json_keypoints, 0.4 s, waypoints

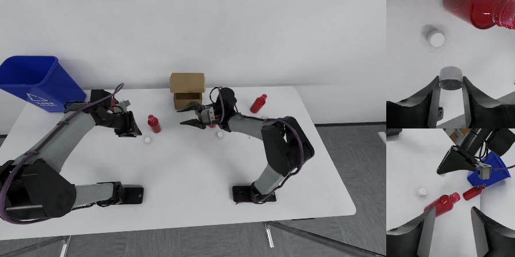R 302 30 220, -35 94 1, 67 24 70, 51. L 268 248 127, 25 -39 -88, 8 -90 42, 30. Camera -1 1 728, 44 -3 -90, -1 -100 3
{"right": {"points": [344.1, -82.4, 219.1, 278.7, 21.6, 195.4, 326.1, 38.6, 245.3]}, "left": {"points": [237.4, 295.4, 232.7, 269.8, 225.8, 137.2, 265.6, 270.8, 116.0]}}

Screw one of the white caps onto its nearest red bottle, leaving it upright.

{"right": {"points": [344.1, -82.4, 219.0, 278.9, 21.7, 195.6, 325.7, 38.5, 244.9]}, "left": {"points": [205.0, 265.1, 234.2, 252.8, 170.1, 174.4, 258.2, 201.6, 144.7]}}
